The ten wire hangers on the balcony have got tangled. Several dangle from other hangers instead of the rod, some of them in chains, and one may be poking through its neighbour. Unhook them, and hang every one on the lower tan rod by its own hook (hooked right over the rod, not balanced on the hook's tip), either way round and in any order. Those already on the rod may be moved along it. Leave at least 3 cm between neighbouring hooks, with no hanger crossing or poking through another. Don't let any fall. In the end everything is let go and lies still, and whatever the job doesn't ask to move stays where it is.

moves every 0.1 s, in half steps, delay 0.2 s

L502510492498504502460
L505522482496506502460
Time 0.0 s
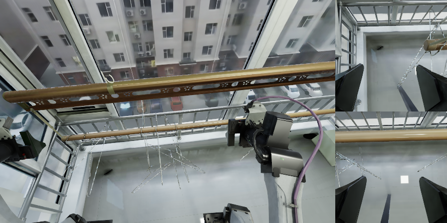C551 R567638336493554584600500508087 L363636327500553585600499501087

L507532474492510502460
L514534469492512502482
L522534467492518504488
L528540466492520504500
L535552456488528503500
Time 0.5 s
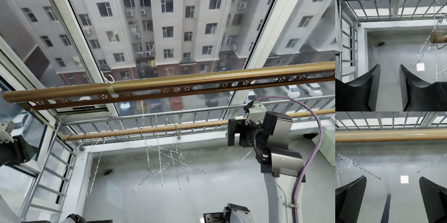C551 R567638336493554584600500508087 L361643324500558581600500499030

L537562450484534505500
L537574444480540505500
L537586442476546505500
L536592440474550502500
L530598438472552500500
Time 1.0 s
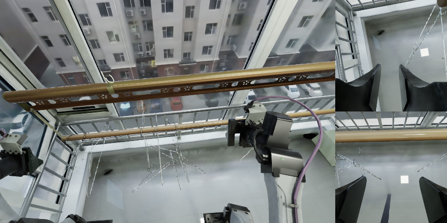C551 R567638336493554584600500508087 L364656315509568573599504484030

L526600437472550500500
L524598435472548500500
L525586445476544501500
L523576455478538499500
L522548469484526497500
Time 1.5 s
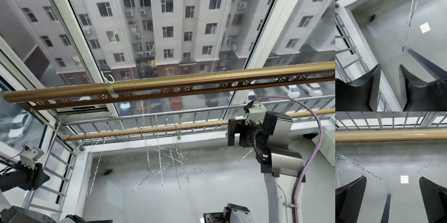C551 R567638336493554584600500508087 L366675305524579556590503457030

L519526477490516495500
L519510485494510496500
L521506487494506494500
L521506487494504492500
L521506487495502490500
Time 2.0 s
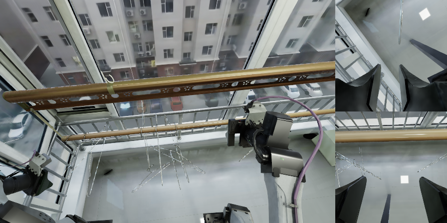C551 R567638336493554584600500508087 L366680302527582550586503448030

L521504487495502490500
L519504491496502492500
L512502493496500494500
L508502496
hold
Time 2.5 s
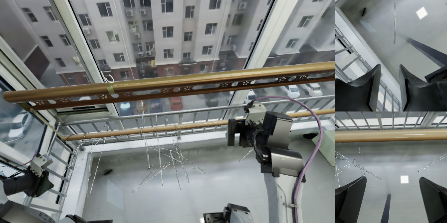C551 R567638336493554584600500508087 L369681301531582548585499447030

hold
hold
hold
L506510506
L515520513498496500500
L515532521
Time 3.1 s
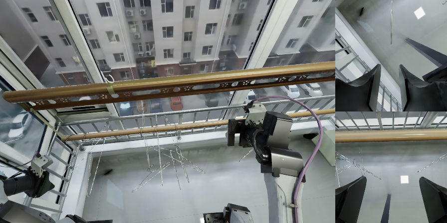C551 R567638336493554584600500508087 L369681300532582547585498447030

L508534531502496506500
L498532536503494510500
L494532538505494512500
L490528539507494512500
L488526537509494513500
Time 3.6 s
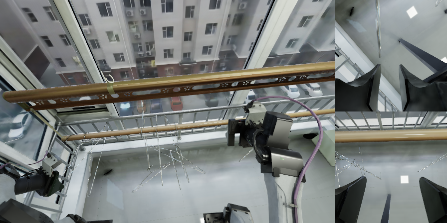C551 R567638336493554584600500508087 L376690303536583543584491447030

L482514533509494513500
L482508527507494510500
L481498523507496510470
L483498519508496508470
L485498515506498508485
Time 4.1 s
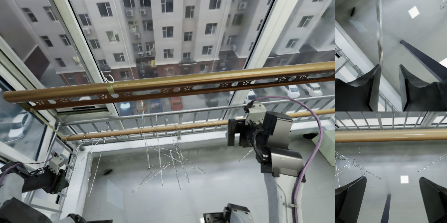C551 R567638336493554584600500508087 L376694306534583545585493448015

L487498515506498508500
L489496513506498506500
L489496513506498506500
L486484503500498508498
L482472493491498512498
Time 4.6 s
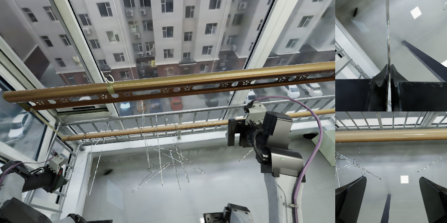C551 R567638336493554584600500508087 L375694307533583546585495448002

L483462481485494513498
L484454471479492517498
L494454464479486515498
L502456460479484513498
L514464465483478509498
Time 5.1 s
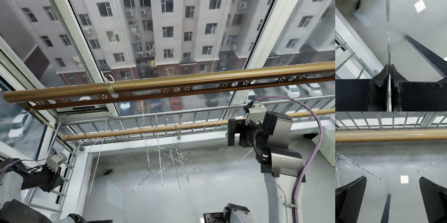C551 R567638336493554584600500508087 L373691305526588540587497450002

L522470471490476505498
L527478478496472504498
L533488480498470500498
L539498486500470498498
L534502494504470498498
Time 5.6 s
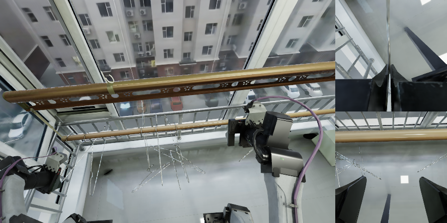C551 R567638336493554584600500508087 L377687300517591538593498462002

L530504504510470499498
L523504511514470501498
L521504517516470501498
L519504521516472503498
L507500518512478503498
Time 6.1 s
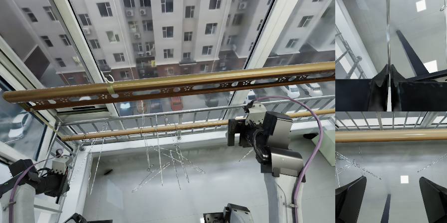C551 R567638336493554584600500508087 L385690299514590542597495477002

L501500520512480505498
L499500520512480505498
L503502518514482507498
L497498514510486507498
L493500516510488507498
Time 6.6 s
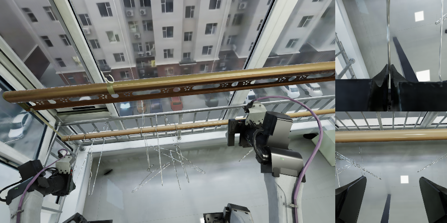C551 R567638336493554584600500508087 L389691301510587547599495488002

L491502518512488507498
L493506518512490507498
L493504516512490507498
L491500514508492506498
L489496511506494506498
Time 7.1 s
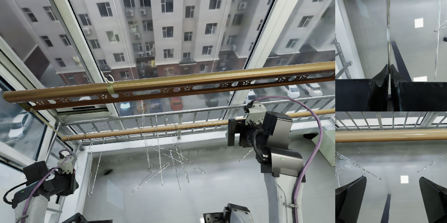C551 R567638336493554584600500508087 L390693303508585552600496492002

L488494507504496506498
L488494507504496506498
L488494507504498506498
L488494507504498506498
L490494505504498504498
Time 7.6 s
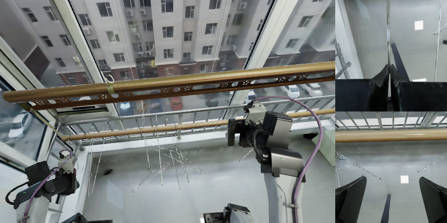C551 R567638336493554584600500508087 L390693303506585552600496494002

L492496506
L494496506
L498496506
L498496504
L500496504
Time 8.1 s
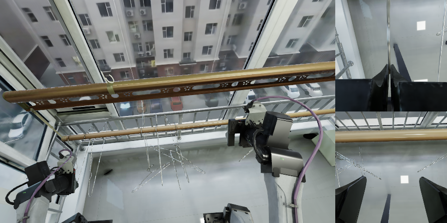C551 R567638336493554584600500508087 L389693303504585552600498495002

L500496504
L500496504
L500498502
L502498502
hold
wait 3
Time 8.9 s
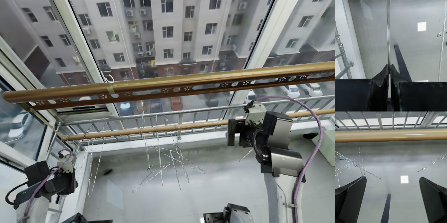C551 R567638336493554584600500508087 L389693304504585553600499495002

hold
L502500500502500500528
L502500500502500500528
L502500500500500500521
L504504498
L502506496
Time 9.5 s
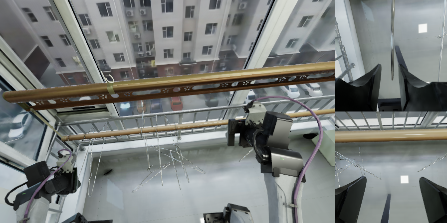C551 R567638336493554584600500508087 L388692304503584555600500495029

L502506496
L502506496
R512520497502508500478 L503492488
R525540491502514502478 L501476480
R545568491506526502487 L502452464
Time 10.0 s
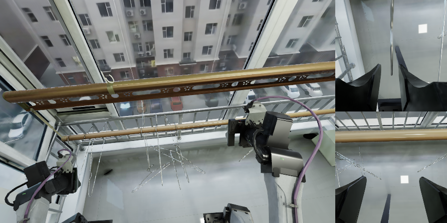C551 R567639335493555583600501508079 L388692304503584555600500495029

R562572498512536501500 L501428456
R572580510516542499500 L501410452502506500500
R577580518518544499500 L509412444500510500500
R581580527520546497500 L517426443496512498500
R584576531522548495500 L523434445496514496500
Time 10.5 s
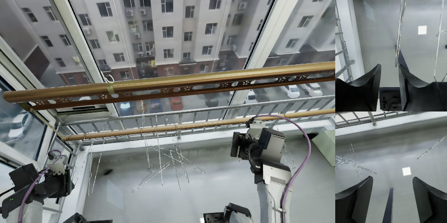C551 R577663330507560579599503489066 L385681298500583556600500500029

R584574535524550493500 L524456459496514496500
R586572535524552493500 L524474473496512496500
R586574537523554491500 L523488483496512498500
R586574539521556491500 L517490489498510498500
R580570545521556489500 L512488493500508500500
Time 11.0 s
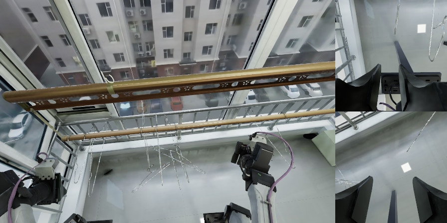C551 R589689329529561574592503462066 L386674292502584554600499499029

R575562550521558487500 L510486495502508500500
R563548560523554481500 L508488498502506502500
R550542567525550477500 L506492498
R534540562528546474500 L504496498
R525542554530546472500
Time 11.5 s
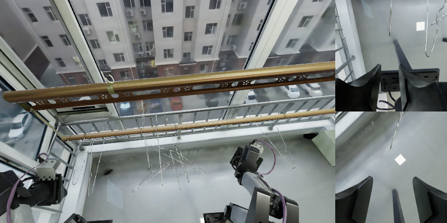C551 R597713332550565558578496438066 L388673291504584554600498496029

R516540541532542474500
R512540531534538474500
R517536523535532480500
R519534519537524484500
R523518521537518488500
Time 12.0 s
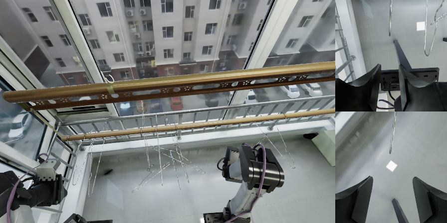C551 R597730335566556550566488426066 L388673291504584554600499495029

R523508525535514490500
R518488529531510492500
R516480527524508493500
R513478523520508495500
R511484517514508497500
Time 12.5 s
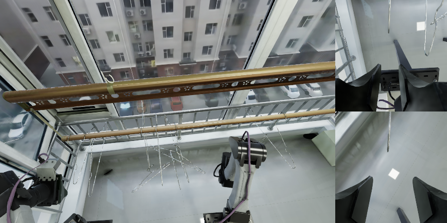C551 R598735336570549552562493422066 L388673291504584554600499495029

R509488511510508497500
R510490509508506496500
R508492508508506496500
R506496506506504498500
R504500504
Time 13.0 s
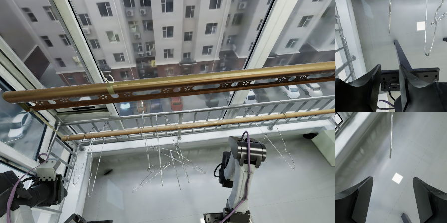C551 R599733337572545553560496420066 L388673291504584554600499495029

hold
hold
hold
hold
R513510511
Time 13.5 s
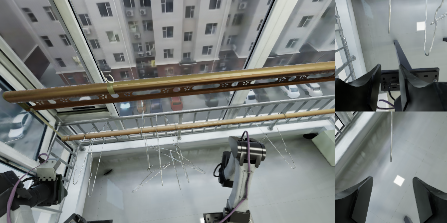C551 R600733338573544553559497420066 L388673291504584554600499495029

R527520522500500502500
R542530534
R546534543500496504500
R536532540498492504500
R526526538498488502500
R511520523496488502500
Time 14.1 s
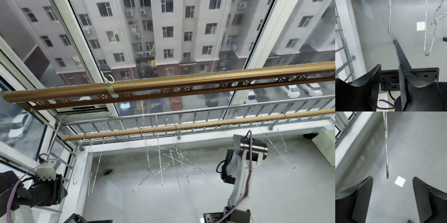C551 R609738343576543549554500416066 L388673291504584554600499495029

R501516516494488502500
R495508510496488502460
R493506510496488502460
R494508506496490502460
R494506504496490502473
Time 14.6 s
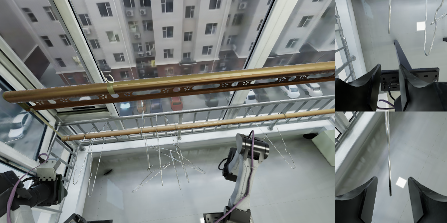C551 R611740345575543550555500417027 L388673291504584554600499495029

R494506506496490502480
R494504506496490502500
R494504504496492502500
R494504502498494502500
R496504500
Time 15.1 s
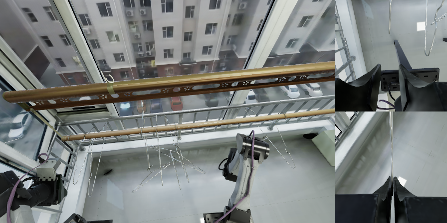C551 R611740346574543551557499418003 L388673291504584554600499495029

R498492500
R498478498
R500464498
R502452498
R512446503
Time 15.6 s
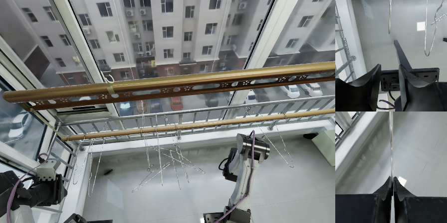C551 R610740347572544553559500419003 L388673291504584554600499495029

R518448505
R524460505
R529468512
R533476520
R533476526
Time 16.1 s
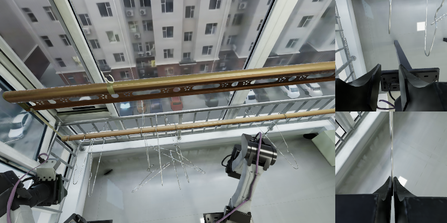C551 R614733348572545553559499419003 L388673291504584554600499495029

R529476526
R519478519
R517480517
R517480517
R521478519
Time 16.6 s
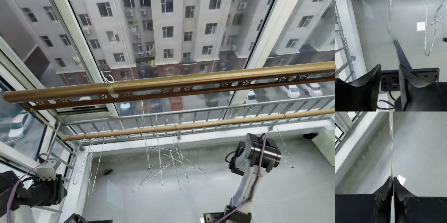C551 R618733351572546552559499420003 L388673291504584554600499495029

R521480519
R521482517
R515484513
R512486509
R506488506
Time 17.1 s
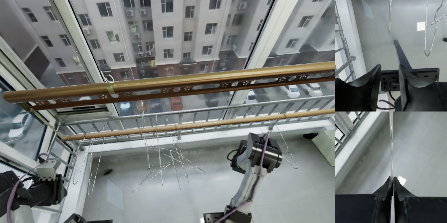C551 R621731353572545553559499420003 L388673291504584554600499495029

R506488506
R506488506
R506486506
R506486506
R506488504
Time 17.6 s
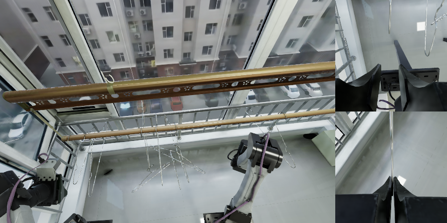C551 R621732353572546553560499420003 L388673291504584554600499495029

R504488504
R504488504
R504488502
R504488502
R504492502
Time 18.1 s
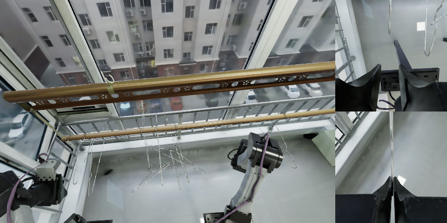C551 R621731354572546553560499420003 L388673291504584554600499495029

R502496500
hold
hold
hold
hold
